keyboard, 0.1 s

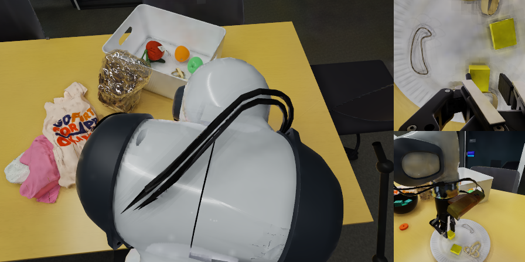R 90 785 402, 1 100 -1, -4 -1 -100, 39. Camera 820, 0 88 47, 100 0 0

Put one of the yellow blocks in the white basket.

> f1 x1
